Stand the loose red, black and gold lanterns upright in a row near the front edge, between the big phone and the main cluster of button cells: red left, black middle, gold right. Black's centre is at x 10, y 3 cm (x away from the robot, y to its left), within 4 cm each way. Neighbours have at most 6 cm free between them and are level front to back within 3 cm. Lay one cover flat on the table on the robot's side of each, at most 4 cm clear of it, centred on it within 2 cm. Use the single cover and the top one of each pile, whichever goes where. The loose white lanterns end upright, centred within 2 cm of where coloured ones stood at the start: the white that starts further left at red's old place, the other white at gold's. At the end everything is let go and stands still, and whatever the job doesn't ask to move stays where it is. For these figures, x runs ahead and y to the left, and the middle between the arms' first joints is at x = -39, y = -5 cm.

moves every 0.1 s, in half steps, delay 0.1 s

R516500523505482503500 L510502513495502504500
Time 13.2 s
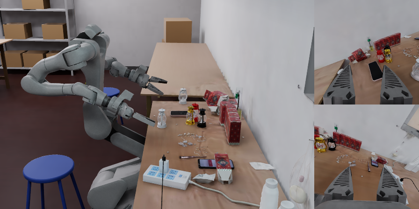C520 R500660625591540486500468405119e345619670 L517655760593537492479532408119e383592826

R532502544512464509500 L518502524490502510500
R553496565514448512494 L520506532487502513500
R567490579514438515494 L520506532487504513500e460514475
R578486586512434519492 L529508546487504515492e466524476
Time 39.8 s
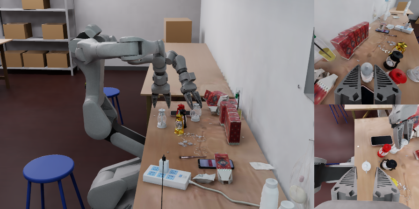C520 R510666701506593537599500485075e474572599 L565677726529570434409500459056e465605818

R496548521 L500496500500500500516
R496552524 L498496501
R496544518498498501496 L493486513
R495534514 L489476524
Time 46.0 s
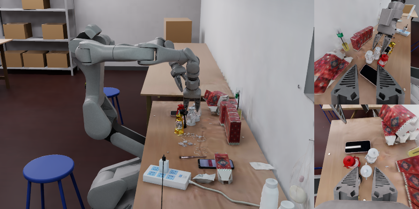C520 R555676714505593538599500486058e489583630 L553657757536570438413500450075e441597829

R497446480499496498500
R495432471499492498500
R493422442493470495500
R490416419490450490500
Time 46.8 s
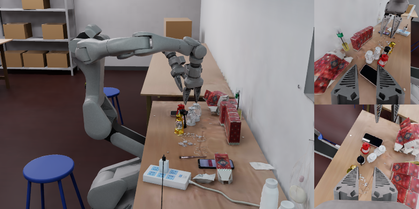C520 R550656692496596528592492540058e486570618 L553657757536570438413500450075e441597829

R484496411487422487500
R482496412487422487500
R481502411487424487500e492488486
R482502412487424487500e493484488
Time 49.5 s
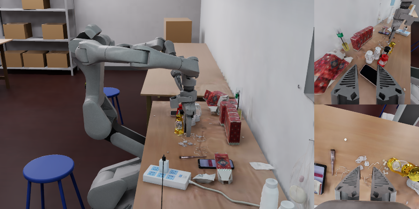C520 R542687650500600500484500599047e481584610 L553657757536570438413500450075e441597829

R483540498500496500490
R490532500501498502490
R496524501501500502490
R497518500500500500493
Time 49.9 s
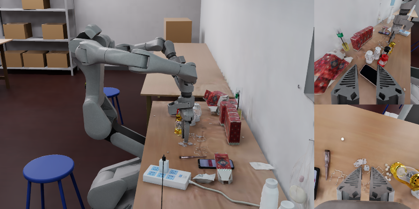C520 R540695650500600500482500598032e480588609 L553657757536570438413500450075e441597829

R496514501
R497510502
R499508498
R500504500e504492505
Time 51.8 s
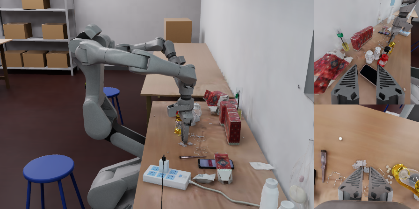C520 R539697650500600500481500598022e480588609 L553657757536570438413500450075e441597829

R500500500500500500495
R500500500500500500509
hold
R500486500
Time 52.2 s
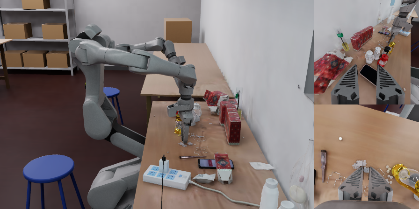C520 R539697650500600500481500598022e480588609 L553657757536570438413500450075e441597829

R500474500
R499454498
R498442497
R498442494
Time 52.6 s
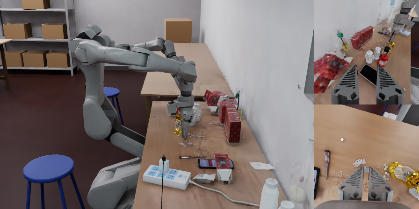C520 R539691651500600501482499598022e480585608 L553657757536570438413500450075e441597829

R498446494
R498470494
R498490494
R495500494
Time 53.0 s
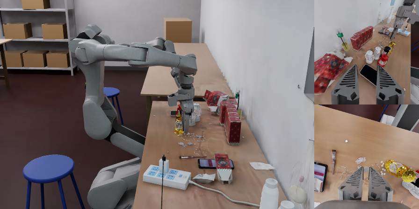C520 R540683651501600501481499598022e480580607 L553657757536570438413500450075e441597829

R495500494
R495500494
R495502494
R498500497
hold
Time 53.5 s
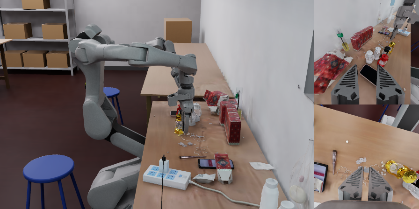C520 R539683650500600501481499598022e480580607 L553657757536570438413500450075e441597829

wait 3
R484502522500502500500
R468502543500506500500
R453502573500510500500
R442502588499512498500
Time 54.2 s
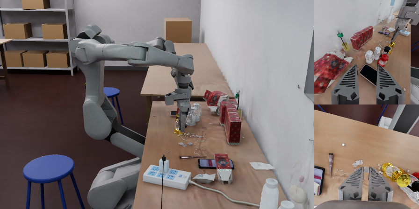C520 R534683656499600500484500599022e480579607 L553657757536570438413500450075e441597829

R438502609500512497500
R438502622502514499500
R453504631500514500500
R469504641500514500500e543486584
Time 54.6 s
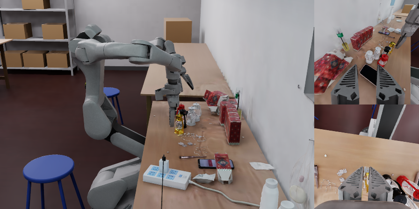C520 R522684677499600500494500600022e482577611 L553657757536570438413500450075e441597829

R485506646502514499500e544490605
R505504643500514497500
R517506639500512497500
R520514632500512500500
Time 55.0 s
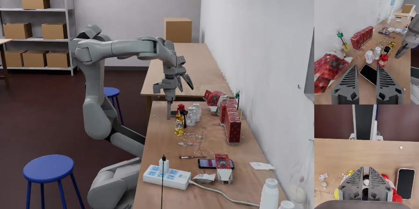C520 R520684705500600500504500600022e489577630 L553657757536570438413500450075e441597829

R515526603500508500500e509520605
R508536578500506500500e501514583
R507536545
R502536529
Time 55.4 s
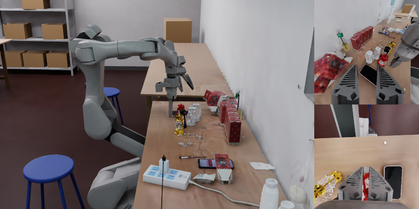C520 R524689723500600499511501599022e491581648 L553657757536570438413500450075e441597829

R497534512
R495528507e499502508
R495522504e501494507
R501512507
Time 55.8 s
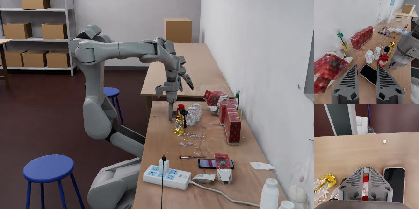C520 R523696724500600499511501599022e491584652 L553657757536570438413500450075e441597829

R502504506
R498502504
R497504502
R498504504
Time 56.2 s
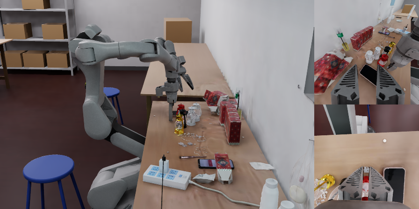C520 R524696725500600499511501599022e491584653 L553657757536570438413500450075e441597829

R498502504
R497502502
R497502502
hold
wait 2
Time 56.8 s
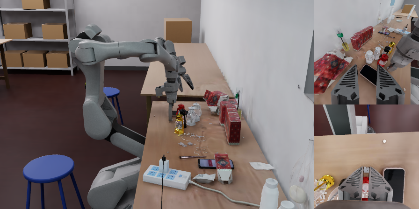C520 R524697725500600499510501599022e491584653 L553657757536570438413500450075e441597829

hold
R501500502502500499514
R501500502500500500513
R503496498500502500508
R499496498
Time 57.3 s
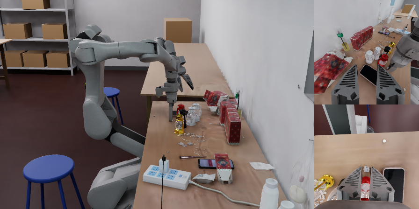C520 R524697725500600500511500599033e491583653 L553657757536570438413500450075e441597829

R497480502
R502462503e502462499
R506434501e502444493
R508416494
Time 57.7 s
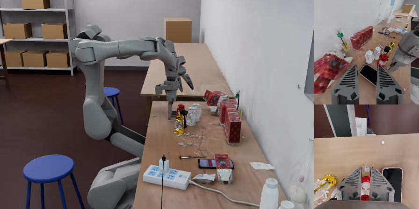C520 R523692725499600500511500599034e491579652 L553657757536570438413500450075e441597829

R511388481502504499500
R515370468502510499500
R529386429500520497500
R538410402500530497500
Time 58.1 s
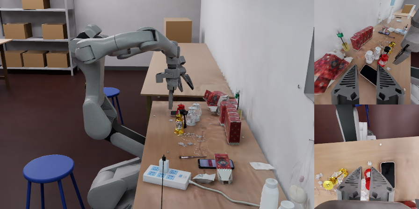C520 R524672719499600500516500599034e490566645 L553657757536570438413500450075e441597829

R542448378500536497506e477434412
R545478363499540498506e471448411
R546486365500540497507
R545490366502540499500
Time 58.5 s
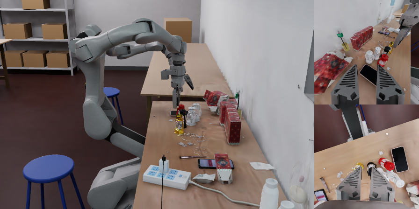C520 R531664695499600499540501592039e486556628 L553657757536570438413500450075e441597829

R540492367502540499505
R540492367502540499500
R540494367502540499505
R541498364502540499500
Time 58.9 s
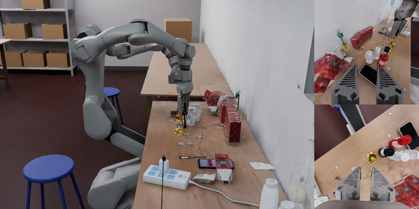C520 R539664668499600500563501578044e480555613 L553657757536570438413500450075e441597829

R538530376502536499505
R535560392500532500500e488530471
R518580432500522500500e501536489
R508580471500510500500
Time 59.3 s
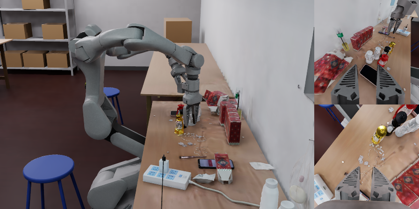C520 R546672644500600500579500561048e476560605 L553657757536570438413500450075e441597829

R500568490
R498554494
R499532498
R500518497
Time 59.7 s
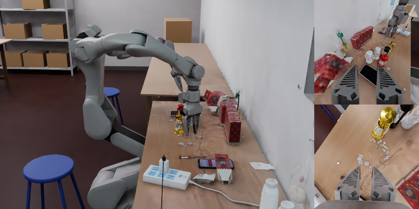C520 R547683642500600500581500559048e477566605 L553657757536570438413500450075e441597829

R502508499
R502504499
hold
hold
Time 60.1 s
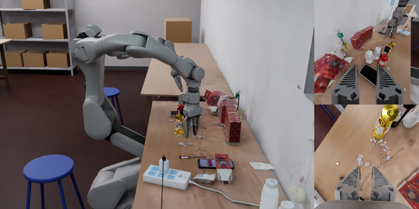C520 R547685642499600500581500559048e478567605 L553657757536570438413500450075e441597829

R497520505500500500495
R491538512500500500495
R489542509500500500495
R491538507500500500495
R495530504500500500495
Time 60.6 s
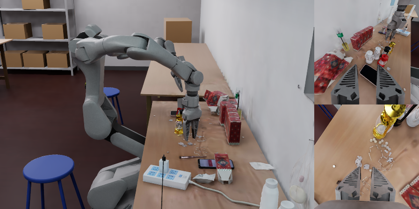C520 R546691644500600501581500558042e479569606 L553657757536570438413500450075e441597829

R496524501498500501495
R499518498498500501495
R502514499500500500495
R500512500500500500495
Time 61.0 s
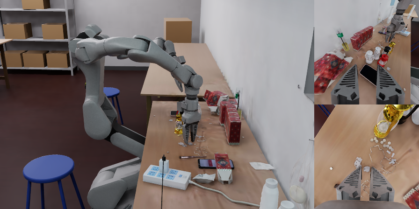C520 R545695644500600500581500558034e479572606 L553657757536570438413500450075e441597829

R498508501500500500495
R500504500500500500495
hold
hold
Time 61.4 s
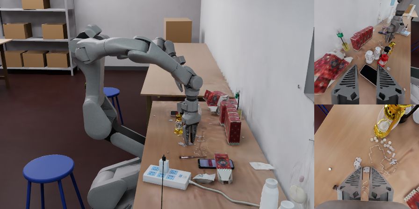C520 R545696644500600500581500558028e479572607 L553657757536570438413500450075e441597829

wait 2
R500502500500500500495
R500502500500500500495
R500500500500500500495
R500500500500500500495
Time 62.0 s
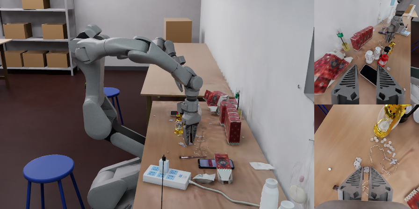C520 R545697644499600500581500558022e480573607 L553657757536570438413500450075e441597829

R500500500500500500495
R500500500500500500495
R500500500500500500495
R500500500500500500495
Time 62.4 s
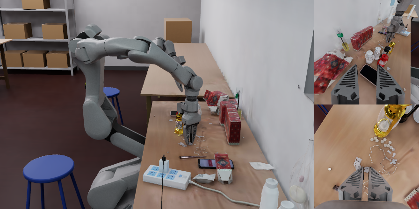C520 R545697644499600500581500558020e479572607 L553657757536570438413500450075e441597829

R500486500500500500509
R500474500
R500454500
R500440500
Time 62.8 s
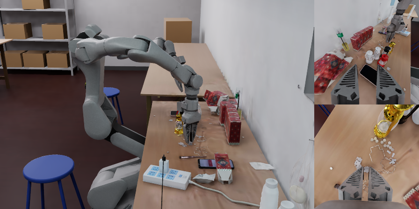C520 R545694644499600500581501559020e479571606 L553657757536570438413500450075e441597829

R503436500
R505438503
R505460506
R505480509
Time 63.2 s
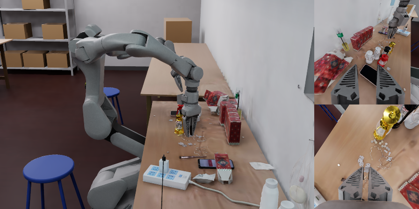C520 R545684643499600499581501558020e478565605 L553657757536570438413500450075e441597829

R501492507
R501492507
R499494506
R501496504
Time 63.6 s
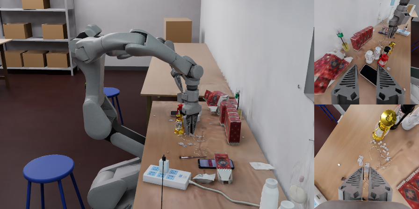C520 R545683644499600500581501558020e477565605 L553657757536570438413500450075e441597829

hold
hold
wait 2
R477502513500492500500
R454502526500484500500
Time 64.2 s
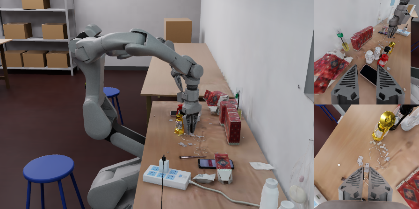C520 R545682645499600500581500559020e477564604 L553657757536570438413500450075e441597829

R429504536499476498500
R412504541499472498500
R399504559499466498500
R397504570499462498500
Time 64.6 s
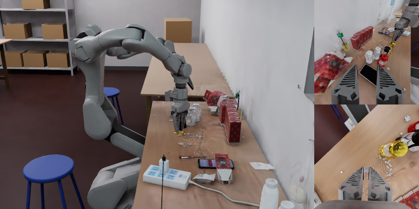C520 R529683654499600501568500573020e475559603 L553657757536570438413500450075e441597829

R420506593499456498500e517502522
R448508612497452500500e539520546
R481514624498454501500
R506518625500456503500
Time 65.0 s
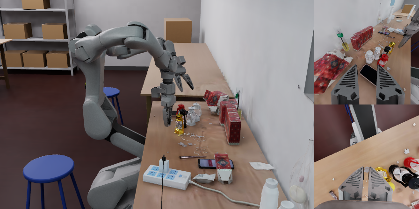C520 R517683675501600500543499590020e478558609 L553657757536570438413500450075e441597829

R527522616498460501500
R530526606498464501500
R522534580498474501500e531558575
R514542557498482501500e520556558
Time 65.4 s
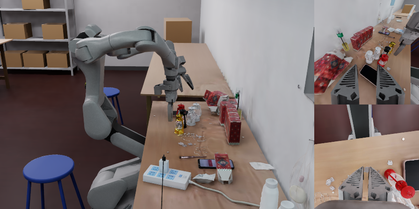C520 R523685698501600500518499598020e488565627 L553657757536570438413500450075e441597829

R503546530500490503500
R499542518500494503500
R496534508
R497530502
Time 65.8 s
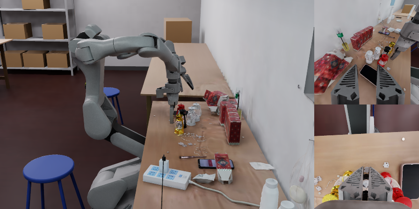C520 R524692704500600500511500599020e490573634 L553657757536570438413500450075e441597829

R498524497
R496522495
R496516495
R499510496
